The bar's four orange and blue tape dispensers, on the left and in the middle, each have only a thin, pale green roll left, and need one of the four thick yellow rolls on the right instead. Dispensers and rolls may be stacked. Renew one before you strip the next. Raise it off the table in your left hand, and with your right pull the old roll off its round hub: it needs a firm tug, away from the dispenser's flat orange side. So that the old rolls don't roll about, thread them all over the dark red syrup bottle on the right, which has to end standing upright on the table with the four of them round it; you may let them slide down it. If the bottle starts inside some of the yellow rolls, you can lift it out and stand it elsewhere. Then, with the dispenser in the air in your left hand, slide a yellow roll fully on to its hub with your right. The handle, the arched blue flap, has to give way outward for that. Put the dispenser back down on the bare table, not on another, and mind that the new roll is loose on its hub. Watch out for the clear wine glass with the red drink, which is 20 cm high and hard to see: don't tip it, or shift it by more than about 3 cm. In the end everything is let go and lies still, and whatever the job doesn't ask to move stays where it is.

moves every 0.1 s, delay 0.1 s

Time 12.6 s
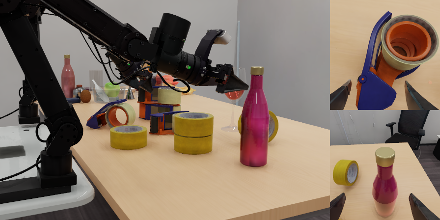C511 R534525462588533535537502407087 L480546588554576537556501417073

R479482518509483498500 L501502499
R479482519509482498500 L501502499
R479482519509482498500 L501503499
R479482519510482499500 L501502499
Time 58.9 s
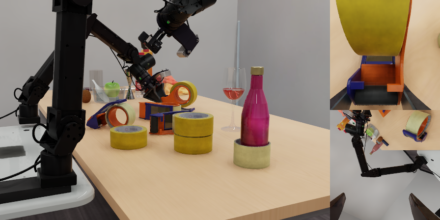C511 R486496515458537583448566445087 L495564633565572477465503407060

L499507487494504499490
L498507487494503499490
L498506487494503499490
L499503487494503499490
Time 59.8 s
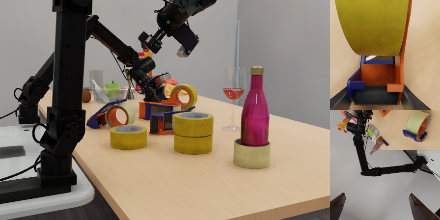C511 R486496515458537583448566445087 L495567633566572477464503407060

L498501489495503500490
L499500493496502500490
L499500496
L499500498
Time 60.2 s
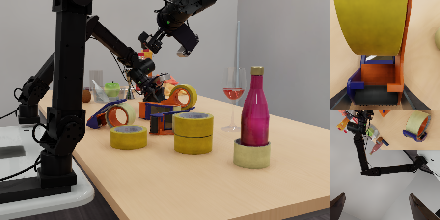C511 R486496515458537583448566445087 L495567630566570472462498407060

hold
hold
hold
L500500500500500500527
L500500500500500500527
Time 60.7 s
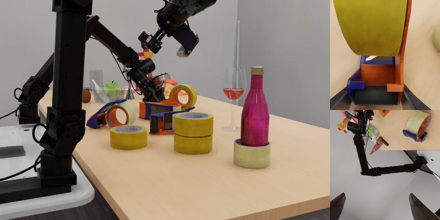C511 R486496515458537583448566445087 L495567630566570471462498408062

L500501501501500501522
L498504503502499502505
L497505504502498503500
L497505503502498502500
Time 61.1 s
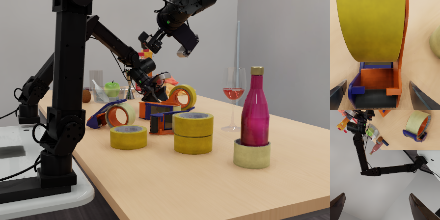C511 R486496515458537583448566445087 L496566629566569470461498408085

L498504502
L494492504
L490481506
L482470505501501501500
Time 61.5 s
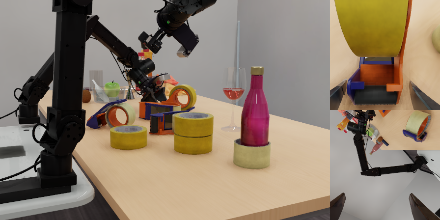C511 R486496515458537583448566445087 L494566630565570471462498408085

L478463503501502502500
L479471486503506507500
L483482471506509511500
L489494475505507509500
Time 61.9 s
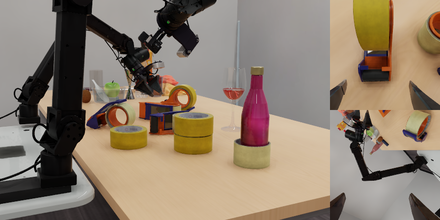C511 R486496515458537583448566445087 L487554629561574472459499409085

L490496473505508510500
L486496472506508513500
L489496477505507510500
L491494475505508509500
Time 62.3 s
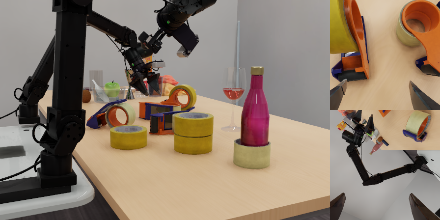C511 R486496515458537583448566445087 L483552618547583471449499414085

L488494473507508512500
L490494478505506509500
L491494478505506508500
L489495481506506509500
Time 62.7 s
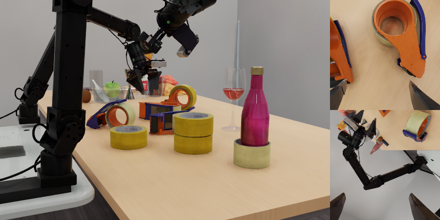C511 R486496515458537583448566445087 L481550609534590473441499419085

L489495478505507510500
L493496485503505506500
L493497490503503505500
L493497490503503505500
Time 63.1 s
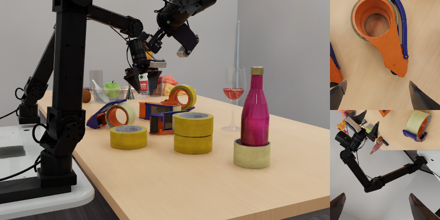C511 R486496515458537583448566445087 L478549603524594476435497424085

L494496488503503505500
L494497490502503505500
L495497493502502504500
L495498494502501504500
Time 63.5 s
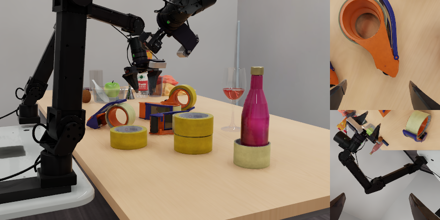C511 R486496515458537583448566445087 L477547599518596478432496427085

L495498493502501504500
L495497492502502504500
L496498494501501503500
L496499498
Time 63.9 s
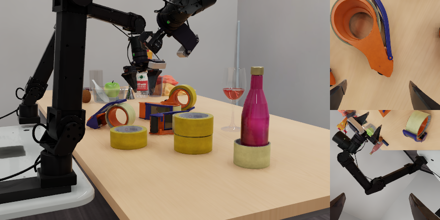C511 R486496515458537583448566445087 L476547597514597480430495429085

L497499500
L497499500
L497499500
L498499500
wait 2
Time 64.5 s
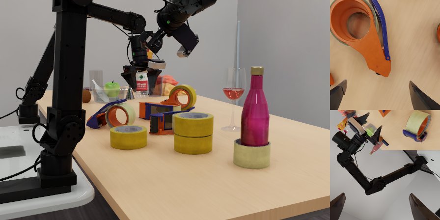C511 R486496515458537583448566445087 L475547596513597480430495429085

hold
hold
L501509500500501499487
L502518500500501498487
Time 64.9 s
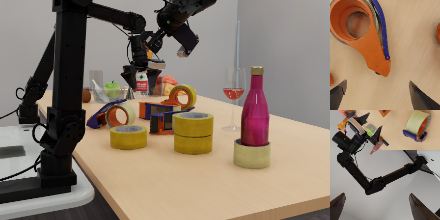C511 R486496515458537583448566445087 L475547596513597480430494428083

L504525499499501498492
L506523498
L506520497
L505516497
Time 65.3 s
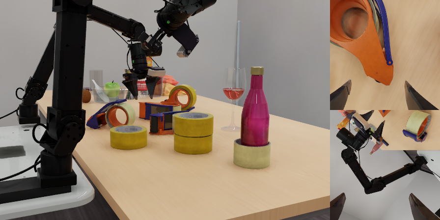C511 R486496515458537583448566445087 L476554596514597480430496428073

L504514496
L504513496
L503513495
L503512496
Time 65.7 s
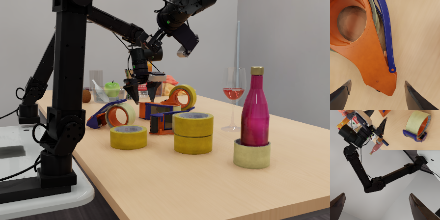C511 R486496515458537583448566445087 L476559595515597480430496429073

L503511496
L502511496
L502512496499501500500
L502509497
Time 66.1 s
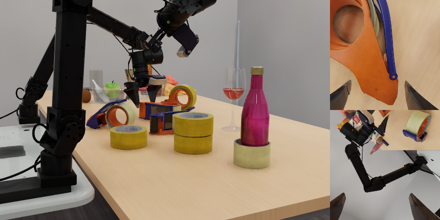C511 R486496515458537583448566445087 L477561595515597480430496429073

L502506498
L501504498
L501504498
L501504498
L500504498
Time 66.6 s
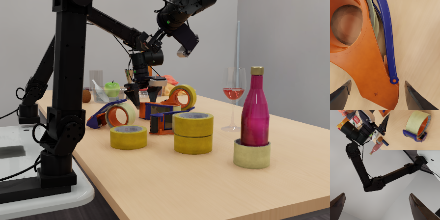C511 R486496515458537583448566445087 L477562595515597480430496429073

L500502498
L500501498
hold
hold
